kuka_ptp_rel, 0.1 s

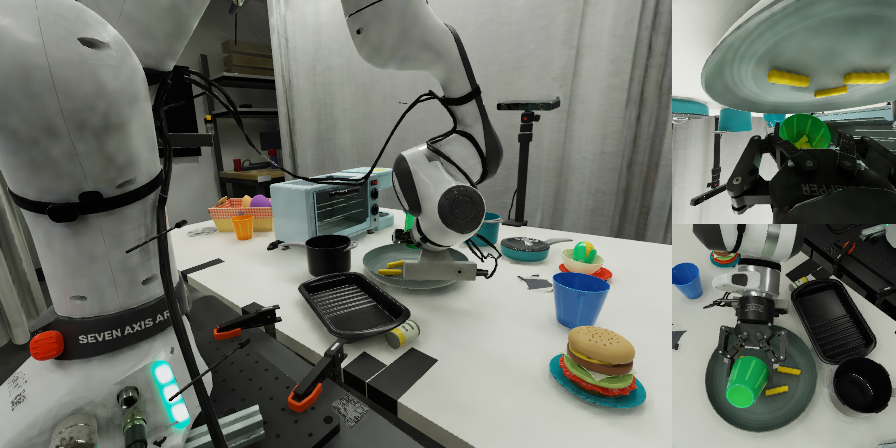R joints -13 35 1 -125 115 127 -156, 622 27 75, 66 61 -43, -66 75 5, 79. Camera -58 -390 337, 67 70 -26, 71 -70 -6

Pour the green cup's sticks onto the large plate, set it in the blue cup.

PTP_REL {A1 0.26, A2 0.00, A3 -0.25, A4 0.01, A5 0.04, A6 -0.08, A7 0.06}
GRIP(38.3)
